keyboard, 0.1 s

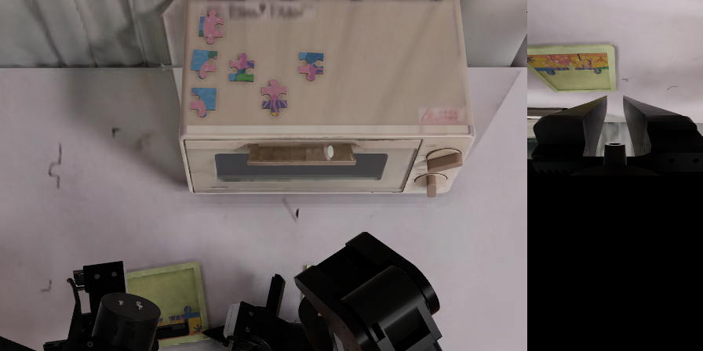R -66 1100 263, -92 34 19, -21 0 -98, 0. L -183 1063 281, -11 78 62, -99 -2 -15, 19. Camera 1112, 0 91 41, 100 0 0

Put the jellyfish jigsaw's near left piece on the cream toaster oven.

L> d4 f3
